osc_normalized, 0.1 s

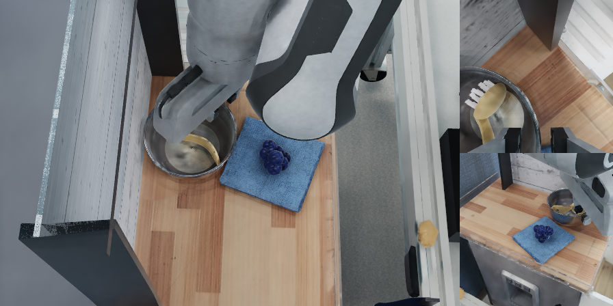R 416 -85 50, 7 8 -99, -64 -76 -10, 23. Camera 387 279 798, 2 -37 -93, -100 -5 0

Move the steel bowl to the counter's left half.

[0.002, 0.001, -0.018, 0.000, 0.000, 0.000, 0.36]
